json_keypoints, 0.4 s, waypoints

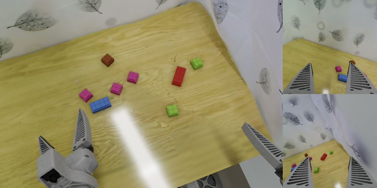R 291 -253 220, 92 1 -39, -13 -94 -32, 119. L 451 220 171, 87 11 -48, 25 -94 23, 113. Camera 234 78 831, 34 -11 -93, -30 -95 0
{"right": {"points": [180.3, -254.3, 266.8, 299.6, -188.2, 242.2, 281.9, -318.3, 197.5]}, "left": {"points": [346.8, 206.4, 228.6, 468.0, 157.7, 186.8, 434.6, 282.5, 155.8]}}

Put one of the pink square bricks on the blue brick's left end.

{"right": {"points": [180.3, -254.3, 266.8, 299.6, -188.2, 242.2, 281.9, -318.2, 197.5]}, "left": {"points": [374.2, 193.6, 217.5, 494.6, 151.1, 170.7, 458.9, 271.2, 144.8]}}
